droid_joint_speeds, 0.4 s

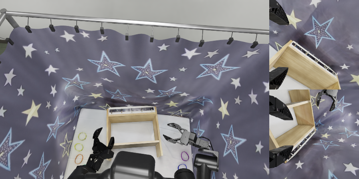R joints 28 -22 -27 -126 -11 9 76, 318 -213 346, 40 85 -34, 92 -39 11, 70. L joints 59 24 -7 -147 -38 16 1, 295 182 309, 92 -19 -35, -38 -64 -66, 105. Camera 72 7 1406, 45 1 -89, 6 -100 2

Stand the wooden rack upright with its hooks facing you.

[-0.01, -0.03, 0.30, 0.42, 0.18, -0.96, 0.09, 0.53, -0.81, -0.01, -0.48, -0.16, -0.75, 1.07, -1.27, 0.00]
